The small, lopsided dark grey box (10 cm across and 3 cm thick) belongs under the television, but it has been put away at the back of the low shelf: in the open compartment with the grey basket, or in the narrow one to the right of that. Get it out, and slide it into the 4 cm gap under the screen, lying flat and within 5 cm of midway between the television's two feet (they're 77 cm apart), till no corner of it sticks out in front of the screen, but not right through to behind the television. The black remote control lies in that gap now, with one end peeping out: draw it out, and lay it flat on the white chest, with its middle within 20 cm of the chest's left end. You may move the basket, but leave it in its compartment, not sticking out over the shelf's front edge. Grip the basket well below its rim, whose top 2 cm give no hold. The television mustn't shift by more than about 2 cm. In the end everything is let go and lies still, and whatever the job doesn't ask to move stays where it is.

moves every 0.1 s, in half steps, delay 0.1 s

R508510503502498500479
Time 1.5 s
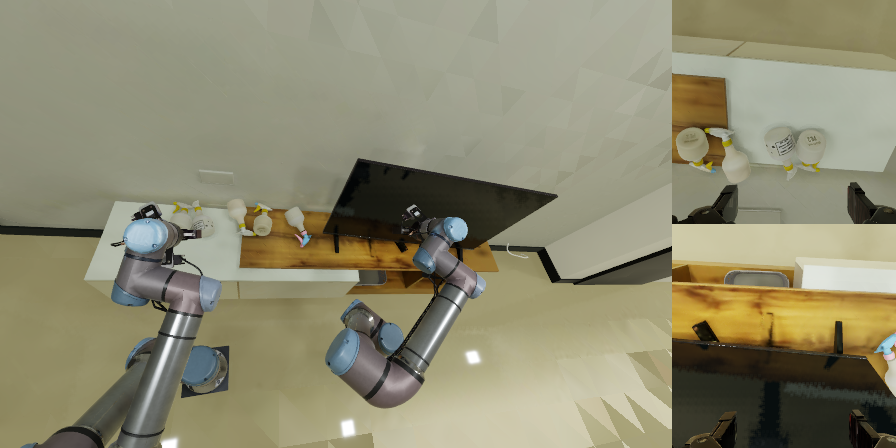C555 R631723403491588547401498486088 L428721367492587548401501483087

R518518504504498500479
R541544513510494503479
R562568517516490504490
R588596525521486507488
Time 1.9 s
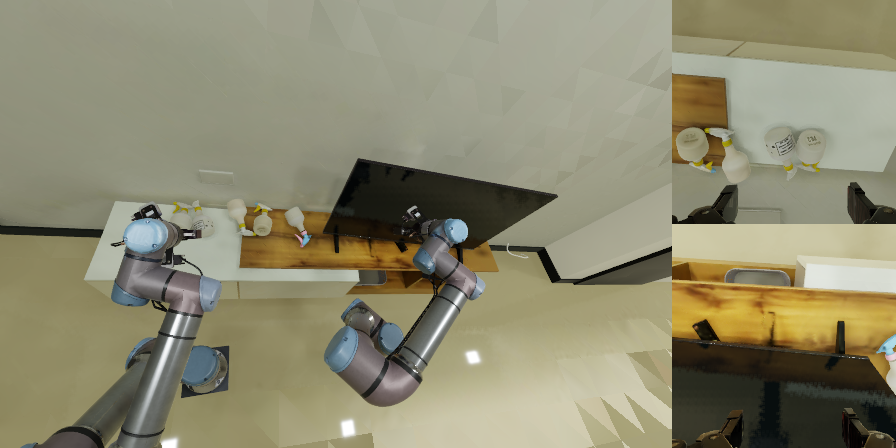C555 R634726403490586549401498484066 L428721367492587548401501483087

R609618529527484507500
R621634532531482508500
R629644535533480508500
R632650538533480508500
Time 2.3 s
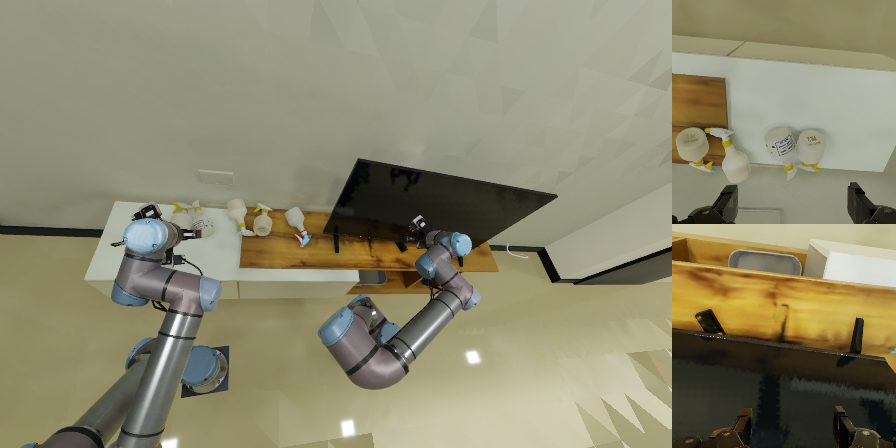C555 R647741407483580557403497477067 L428721367492587548401501483087

R634652538535480508500
R636654538535480510500
R636654538535480510500
R636654538533480510500
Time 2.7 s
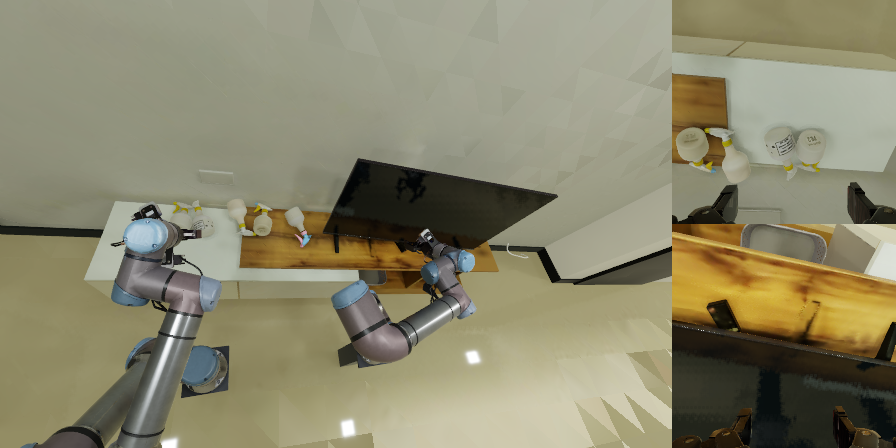C555 R663759412475571566406497467067 L428721367492587548401501483087

R634656538533480510500
R630656540531480510500
R624656539531480508500
R610654541529482508500
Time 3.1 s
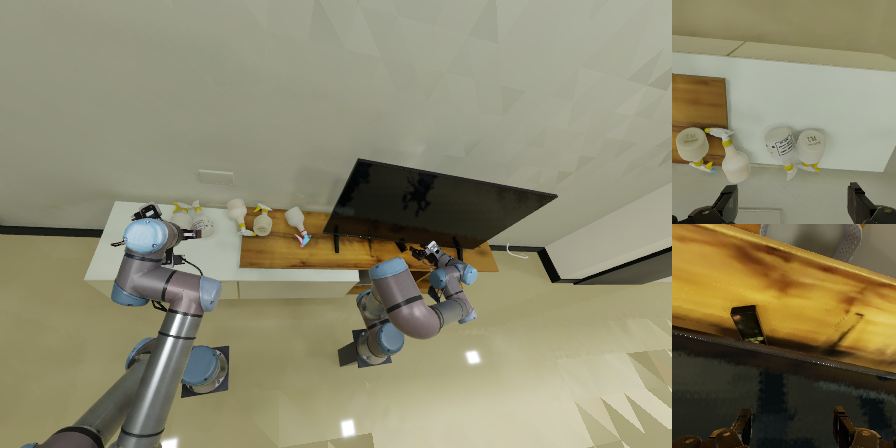C555 R679778417466560572409497459067 L428721367492587548401501483087

R600652544525482507500
R569644546520486504500
R541638547514490504500
R519614543510494503500
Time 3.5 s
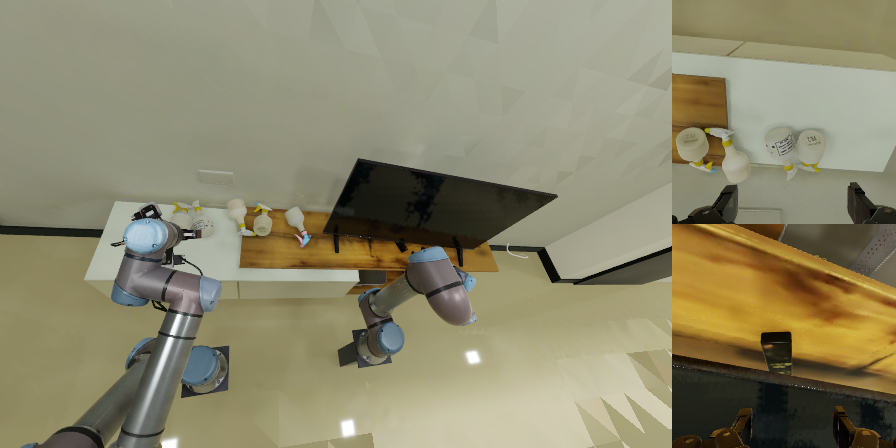C555 R690796422459552575412500453067 L428721367492587548401501483087

R504592537506496501500
R499560526
R498536516
R497520508
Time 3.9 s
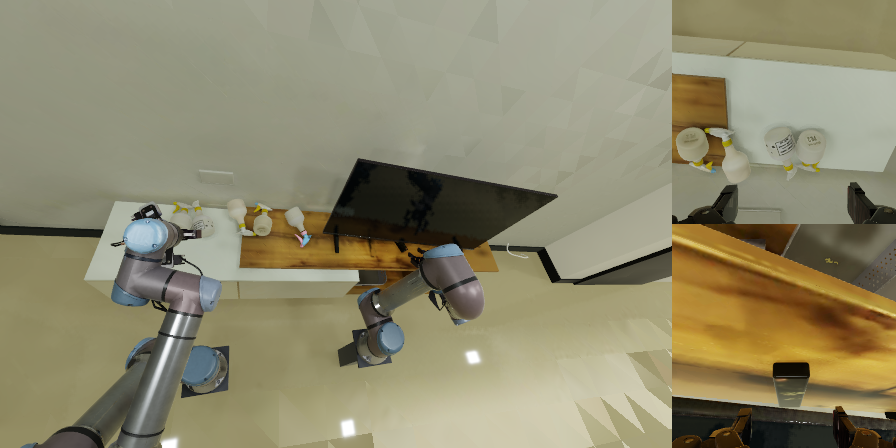C555 R691805426458550576413500451067 L428721367492587548401501483087

R498510504
R498506502
hold
hold
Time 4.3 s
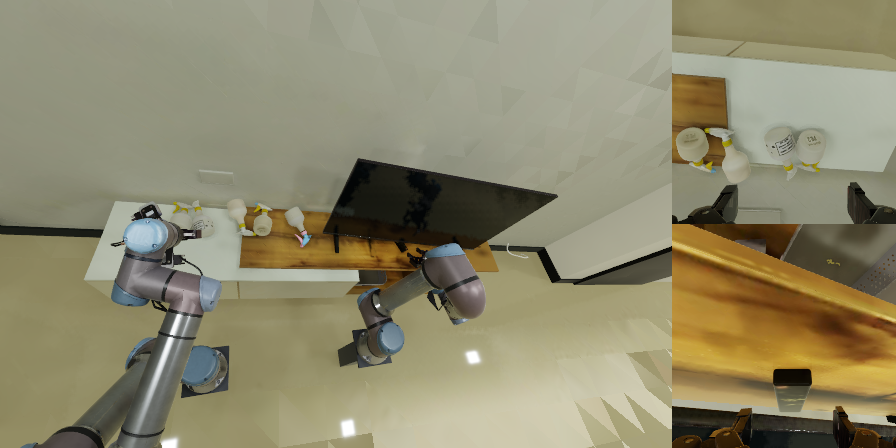C555 R690807427458550576413501451067 L428721367492587548401501483087

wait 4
R497510508
R492522515
R485540528500498500500
R477556540
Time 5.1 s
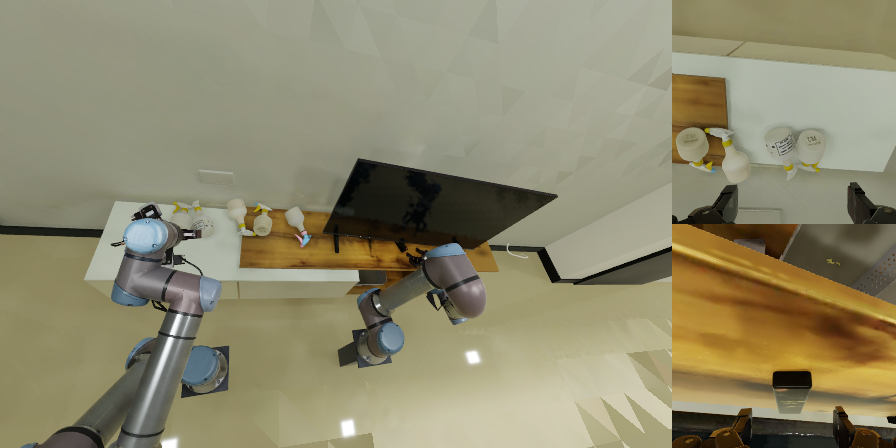C555 R690809428458550576413500451067 L428721367492587548401501483087

R472556547
R472552551500496500500
R472540551
R474528547
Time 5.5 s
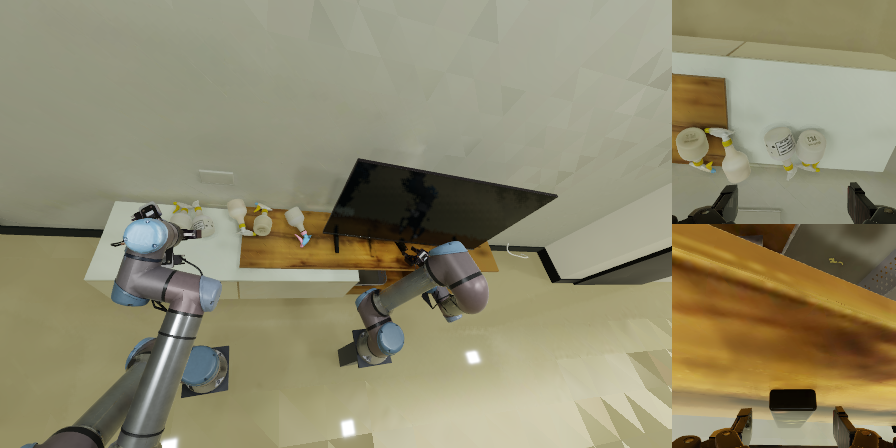C555 R686815434457550575413500450067 L428721367492587548401501483087

R482516536500498500460
R489508523500500500460
R494504513500500500460
R499502508
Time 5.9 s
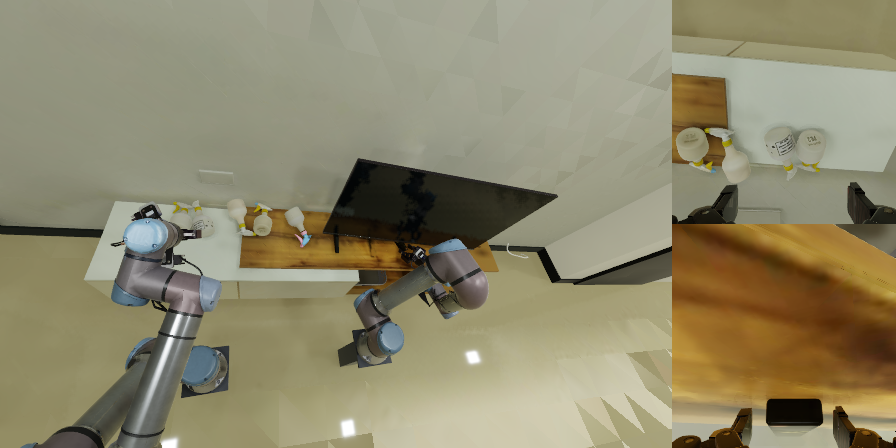C555 R684817437456550575414500449058 L428721367492587548401501483087

R502500504500500500460
R502500502500500500460
R502500500500500500460
R502500500500500500460
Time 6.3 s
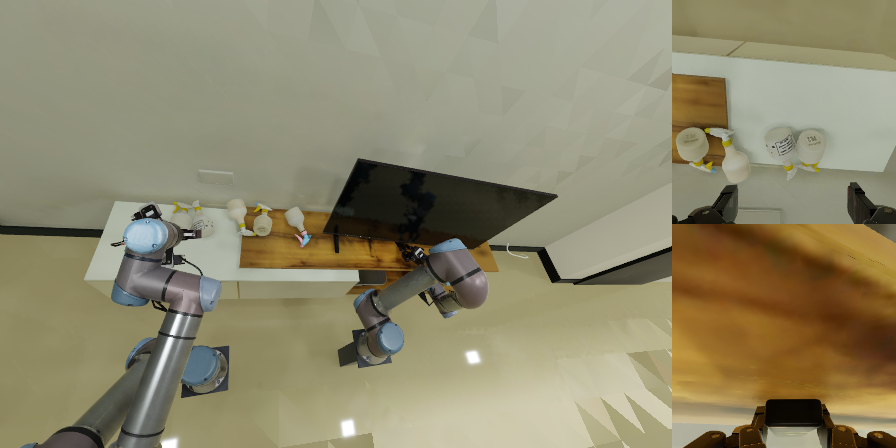C555 R684818438456550575414500449042 L428721367492587548401501483087

R502500500500500500460
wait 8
R499494488 L514504502500504500500
R499490476 L528508505500508500500
R498484451500494500490 L569520512500522500500
R496480431500486500490 L605530518500532502500
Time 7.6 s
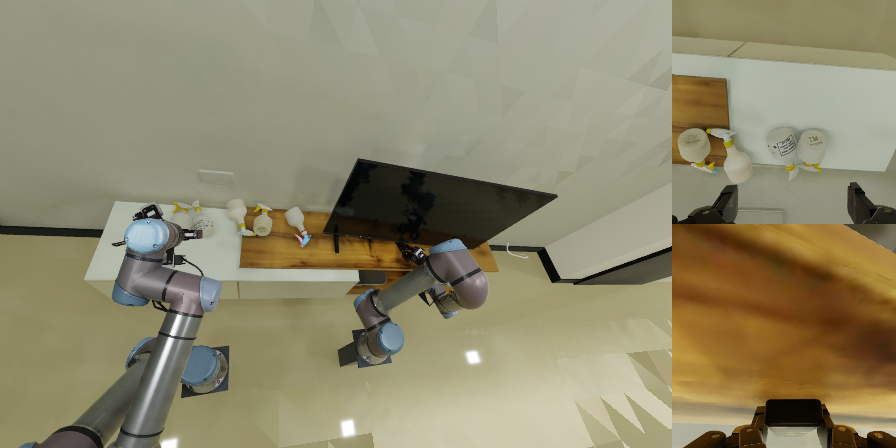C555 R684817436456550575414500449042 L430722368494587549401501485087

R492480410502472500490 L646542525498544502500
R488480396502458500490 L676552531498554502500
R479480391502444500490 L695558533498560502500
R471482390504432500490 L707562535498564502500
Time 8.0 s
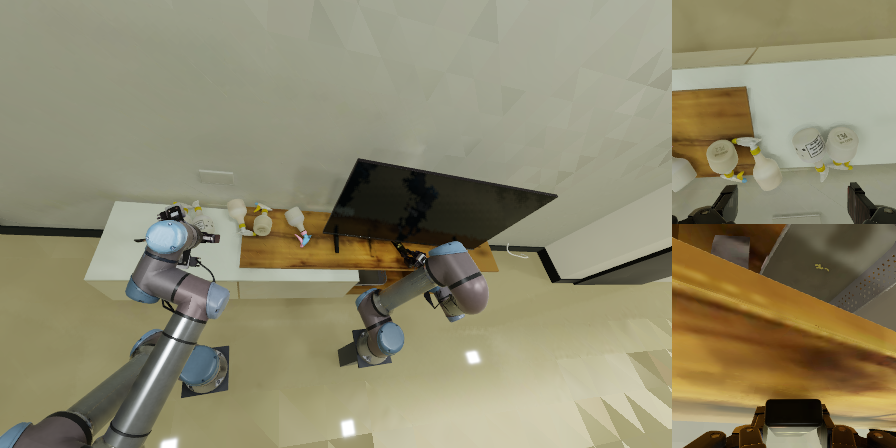C555 R684816425447550568421500439042 L448727371502587548400500504087

R452482396502422500490 L713564537498566504500
R437482400502416500490 L717566538498566504500
R406472412502420500490 L719566538498568504500
R376466425500424500490 L719566538498568504500
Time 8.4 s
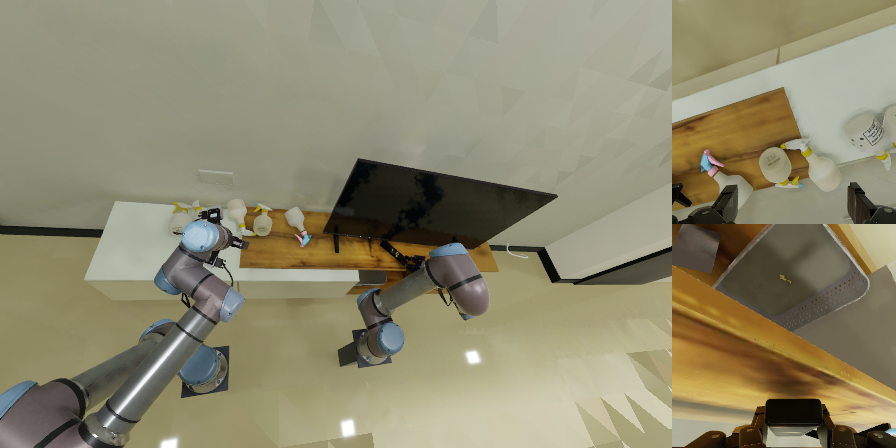C555 R678814413428550549444500417042 L473734376514588545405499531087

R343454435500432500490 L719566538498568502500
R319442444500438500490 L719566538498568502500
R303434448500440500490 L717568538498566502500
R292432451500442500490 L717568540498566502500
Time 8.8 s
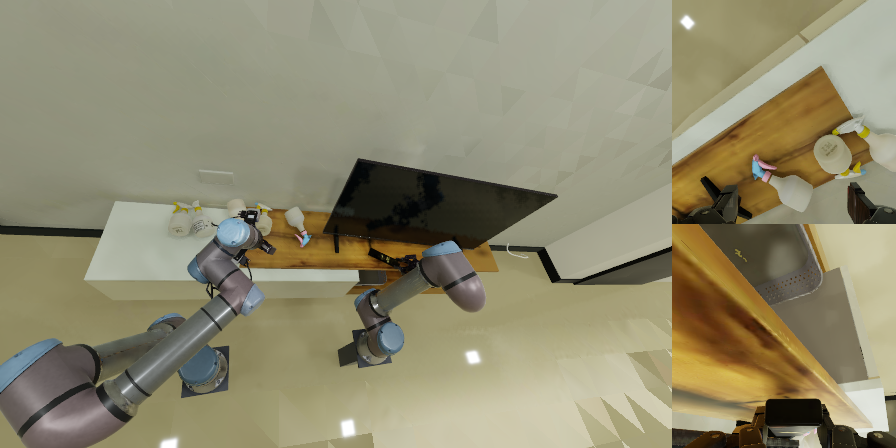C555 R659808406417550527469500405042 L499742381525589539417499556087

R300432454500446500490 L719564540498566502500
R308436457500450500490 L719564540498568502500
R345446465500460500490 L719564540498568502500
R376458475500468500490 L719564540498568502500
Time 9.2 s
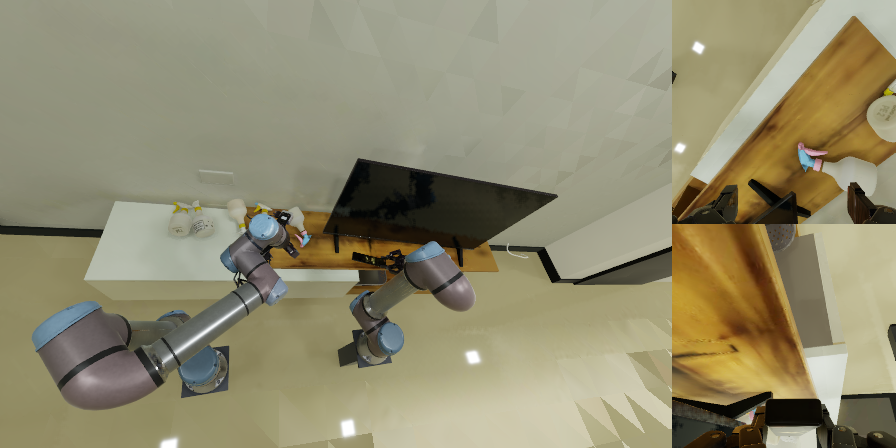C555 R635800401414550508491500400042 L525750386534589529436499577087

R417472484500478500490 L717566540500568502500
R451484490500486500490 L717566540500568502500
R472490495500492500490 L715566540500566502500
R486496496 L715568540498566502500
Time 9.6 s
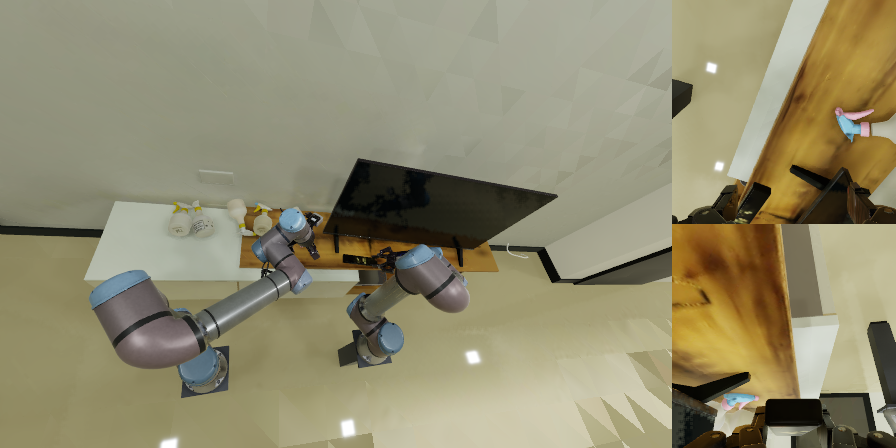C555 R626797399413550500500500400042 L551758391540590518460499592087

R492498497 L709570537498562502500
R496498500 L703574536498560502500
L690580531498552502500
L678588527498546502500
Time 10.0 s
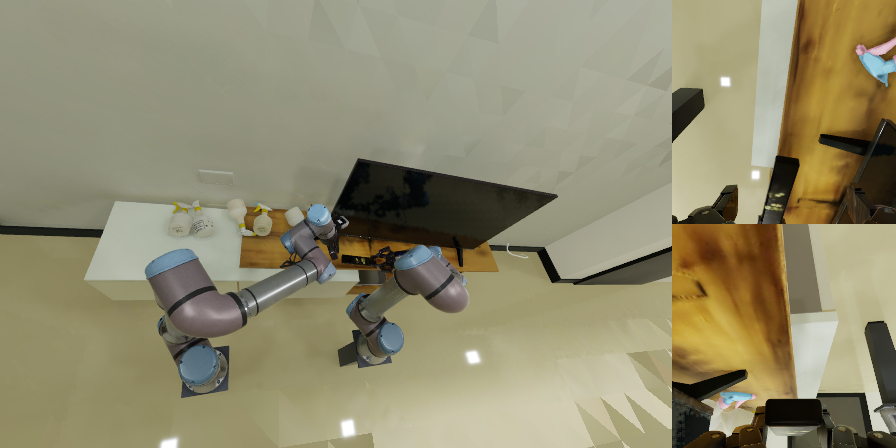C555 R625797399413550499501500400042 L576766395542590507485500599087

L654598522500534502500
L635608516500524502500
L603598512500514500500
L579584509500508500500
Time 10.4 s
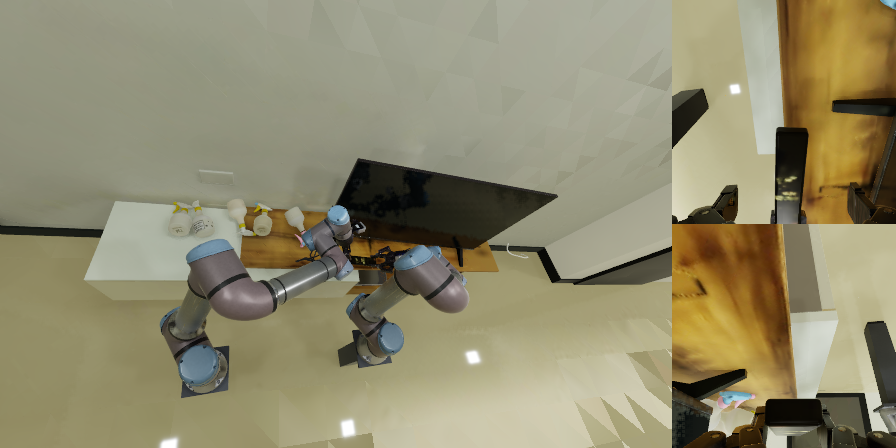C555 R625797399413550499501500400042 L594778398542591501498500600087

L552558506
L532536504
L518520502
L510510501
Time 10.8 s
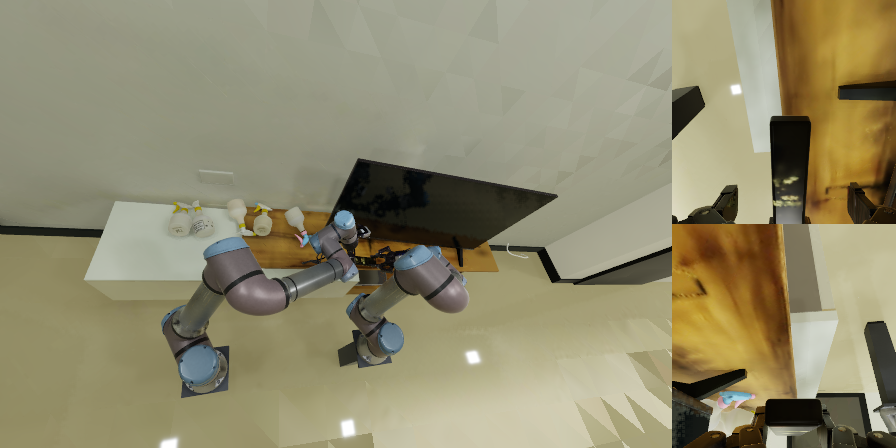C555 R625797399413550499501500400042 L600784399542591500500500600087

L504504500
hold
hold
L498496500
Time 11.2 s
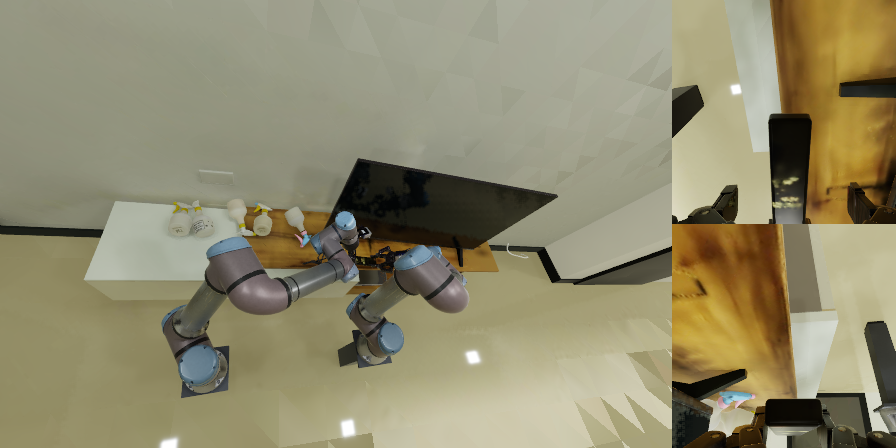C555 R625797399413550499501500400042 L600785399542591500500500600087

L498496500
L498496500
L498496500
L498496500
L498496500
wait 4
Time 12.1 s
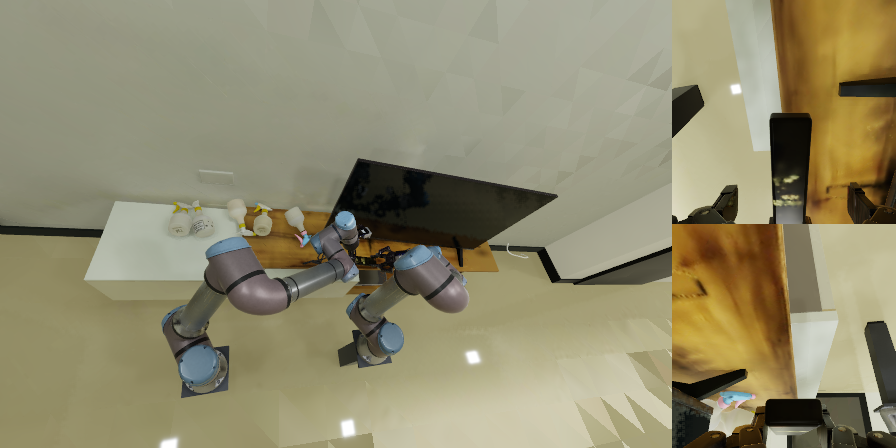C555 R625797399413550499501500400042 L600784399542591500500500600087

hold
L506514501
L512524499
L520540500
L528556499
L534564498
L538570499
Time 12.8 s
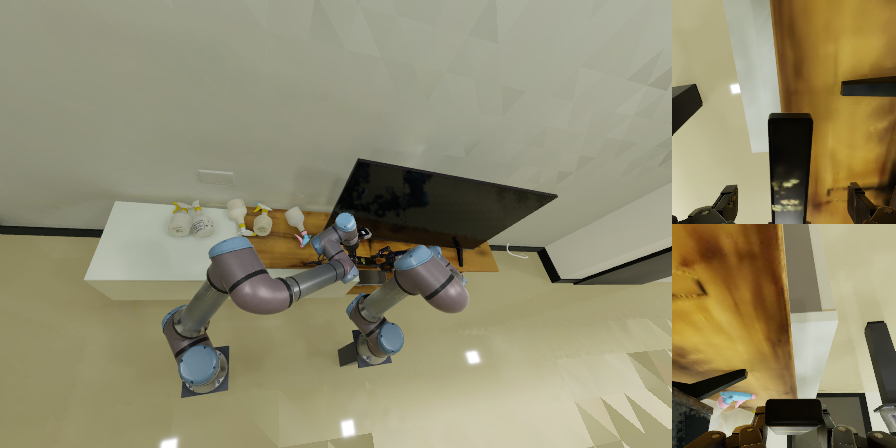C555 R625797399413550499501500400042 L602789399542591500500500600087

L536564498
L534558500
L526542501500500500460
L518528500500500500460
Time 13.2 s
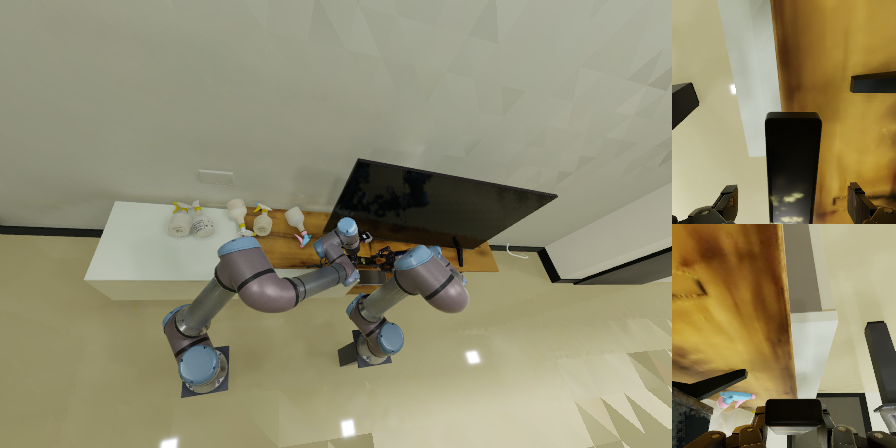C555 R625797399413550499501500400042 L606796399542591500500500600087

L512516499500500500460
L508510499
L506506499500500500460
L506504501500500500460
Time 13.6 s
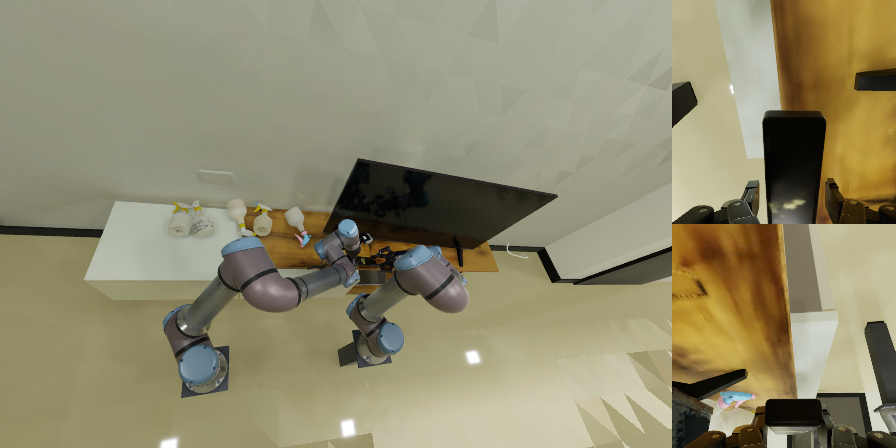C555 R625797399413550499501500400042 L607798399542591500500500600047

L504502500500500500460
L504502500500500500460
L502500500500500500460
L502500500500500500460
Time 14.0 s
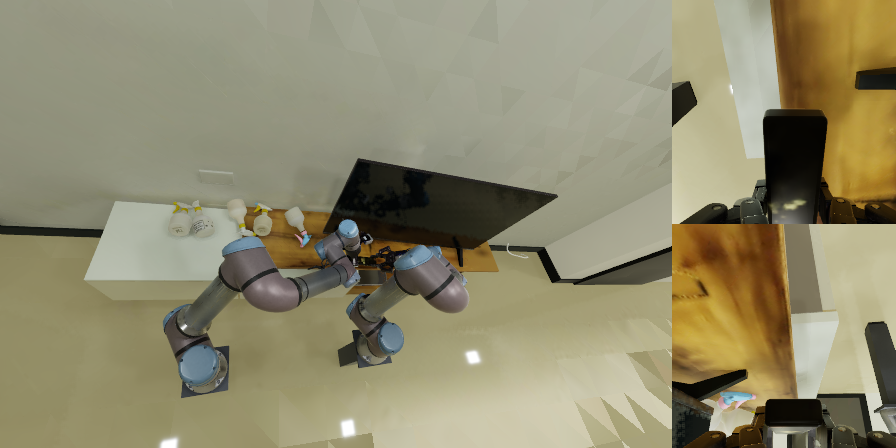C555 R625797399413550500501500400042 L608799399542591500500500600042

L500498498500500500460
hold
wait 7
R498500498500500500525
R498500498500500500525
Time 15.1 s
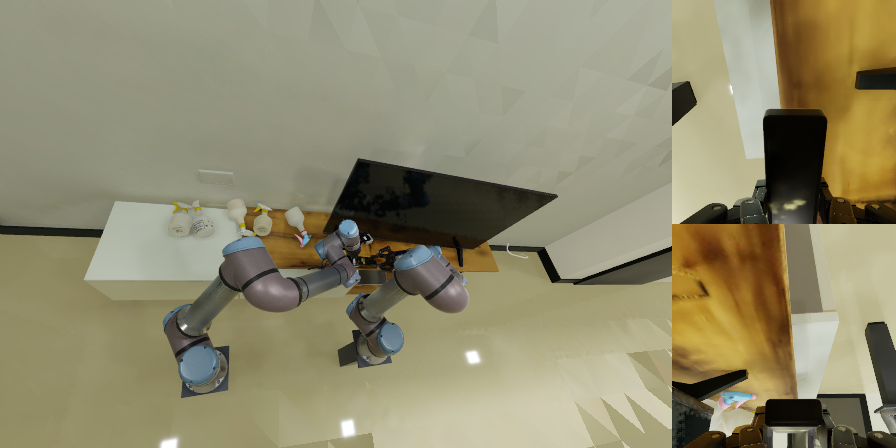C555 R625797399413550500501500400042 L608799399542591500500500600042

R498500498500500500525
R498500498500500500525
R498500498500500500525
R498500498500500500511
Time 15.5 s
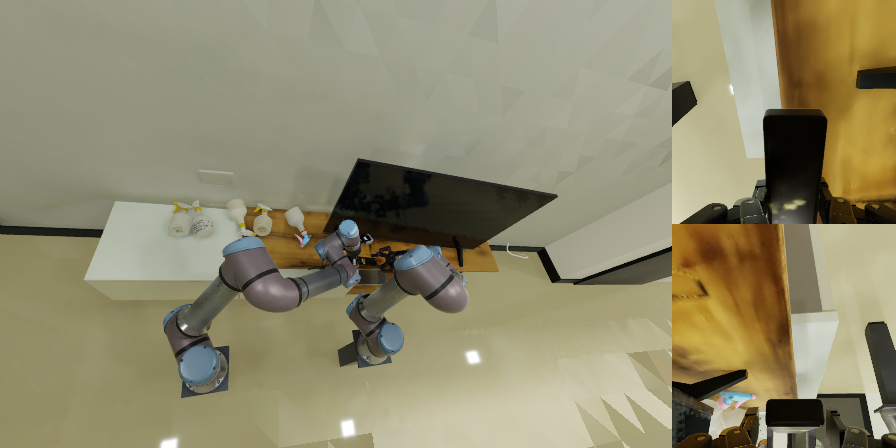C555 R625797399413550500501500400067 L608799399542591500500500600042

hold
hold
hold
hold
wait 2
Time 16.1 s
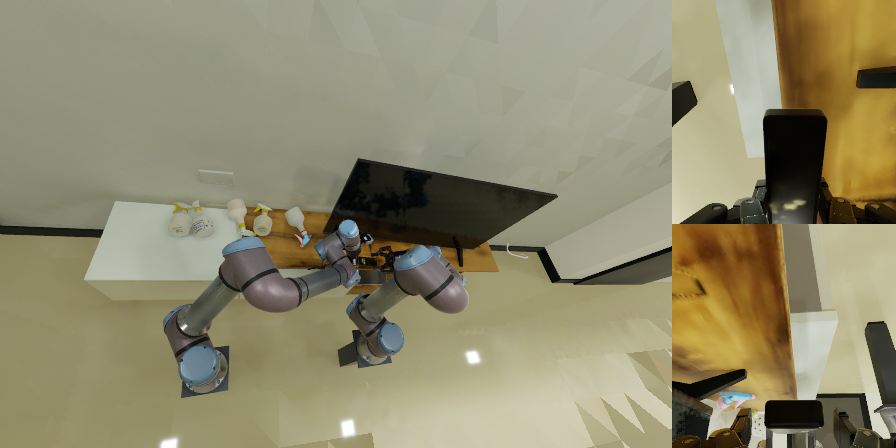C555 R625797399413550500501500400067 L608798398542591500500500600042

hold
R514498502
R528498501
R564496502500502500500 L488500501
R599496500500504500500 L474498499
R636504492498520498520 L436494494
R665512485496534496520 L402488492
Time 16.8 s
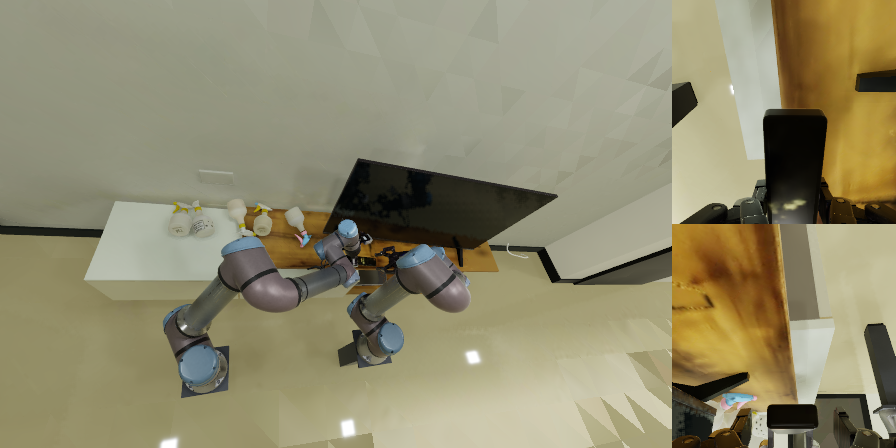C555 R633797399413550501499500400067 L606798398542591500500500600042

R684524476497554494520 L355482487
R695532469497568494520 L319478485
R702538464497578492512 L293478481500494500490
R702542460495582493500 L277480480500492500490
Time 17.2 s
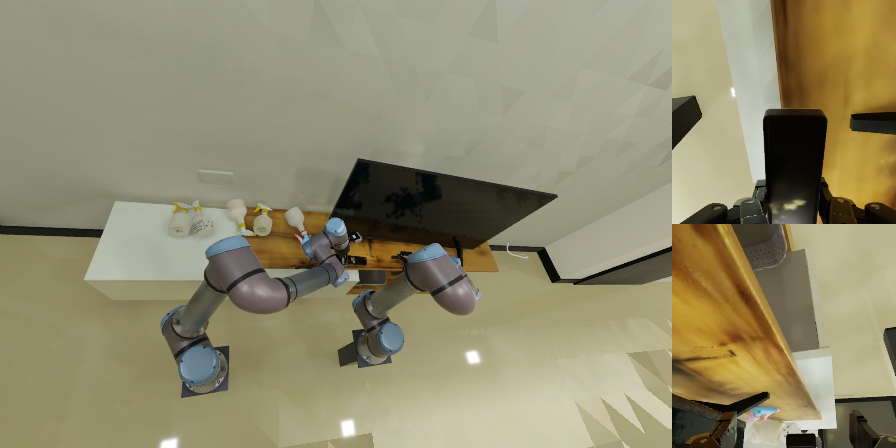C555 R652799396416552516481499402087 L591796397542591500500500600042

R700548461495584493500 L269484479500486500490
R698552463497584494500 L265488476500482500490
R689566468497582494500 L263492476500478500490
R681576471499580494500 L261496476500474500490
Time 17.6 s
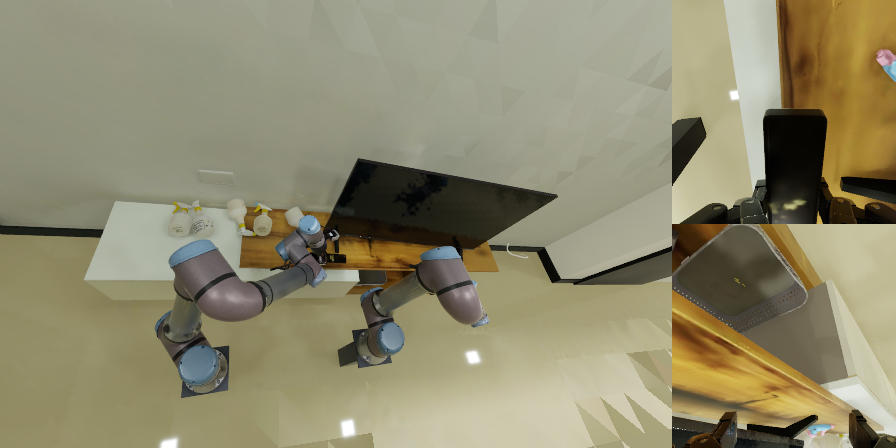C555 R680805392430556546445499417087 L560794395542591502494500600042

R670592478498576496500 L261498476500472500490
R659604483500574498500 L261500476500470500490
R646620491502570498500 L261500476500470500490
R635634496502568500500 L261500474500468500490
